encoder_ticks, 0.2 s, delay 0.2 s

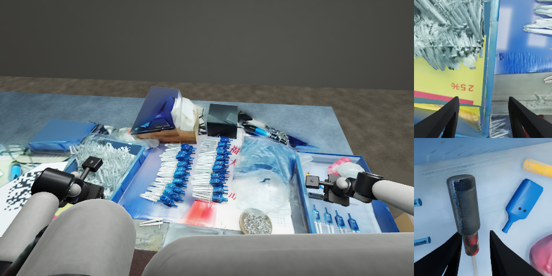R joints -13 51 -40 -75 -17 17 -33, 439 -369 25, 22 1 -97, 93 -30 21, 30. L joints 30 55 29 -124 17 66 -31, 382 451 161, 34 6 -94, -21 -97 -13, 50. Torso joints 680. Base. Camera 63 58 763, 69 3 -73, 0 -100 -4
1901,2624,1592,1191,1856,2237,1673,30,2391,2672,2381,638,2241,2802,1692,50,680,0,0,2048

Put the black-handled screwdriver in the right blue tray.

1898,2666,1573,1120,1890,2260,1673,30,2391,2671,2356,612,2241,2818,1706,50,680,0,0,2048
